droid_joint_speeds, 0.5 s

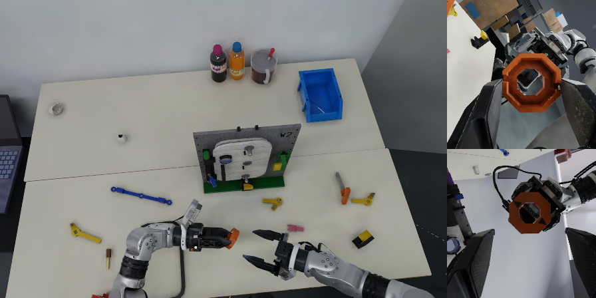R joints -53 -96 76 -45 -96 15 -11, 224 -42 189, 42 88 -23, -85 47 23, 61. L joints -45 43 -19 9 -79 69 -56, 246 17 180, -14 -99 2, -54 9 84, 47. Camera 79 22 1017, 44 -2 -90, -8 -100 -2

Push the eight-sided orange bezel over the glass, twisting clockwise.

[-0.08, 0.25, -0.03, 0.04, 0.02, -0.12, 0.19, 0.25, 0.00, 0.00, 0.00, 0.00, 0.00, 0.00, 0.00, 0.59]
